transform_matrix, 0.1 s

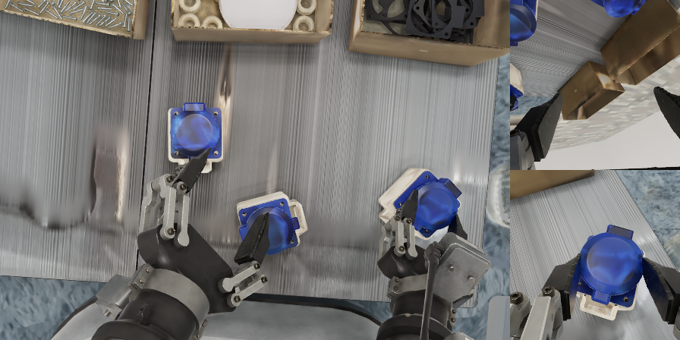R 272 -191 87, 62 -27 -74, -38 -92 1, 53. L 279 31 202, 64 -29 -72, 65 71 29, 77. Camera 310 37 712, -3 -4 -100, 12 -99 4
right matrix: 0.684 -0.383 0.620 0.272 -0.275 -0.923 -0.268 -0.191 0.676 0.013 -0.737 0.087; gripper: 0.053
left matrix: -0.421 0.647 0.635 0.279 0.647 0.706 -0.290 0.031 -0.636 0.289 -0.716 0.202; gripper: 0.077

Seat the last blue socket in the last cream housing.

right matrix: 0.687 -0.377 0.622 0.272 -0.270 -0.926 -0.263 -0.191 0.675 0.012 -0.738 0.085; gripper: 0.069
left matrix: -0.421 0.648 0.635 0.279 0.646 0.706 -0.291 0.031 -0.636 0.288 -0.716 0.202
